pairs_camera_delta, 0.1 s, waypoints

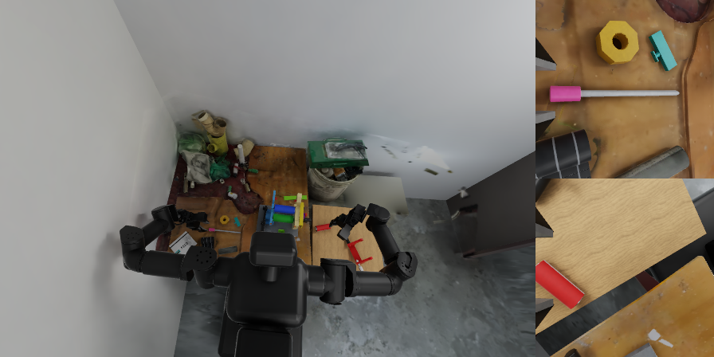R 383 284 1326, -29 51 81, -79 -60 10, 55. L -365 281 1377, 46 45 76, -10 88 -46, 37. Camera 1424, 2 -47 -88

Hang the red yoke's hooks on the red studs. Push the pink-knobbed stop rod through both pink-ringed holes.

R: position x=+13 y=+12 z=-6 rotation rx=-1.3 ry=+1.1 rz=-9.6 | L: rotation rx=-0.1 ry=-0.1 rz=+0.1 grip=+1
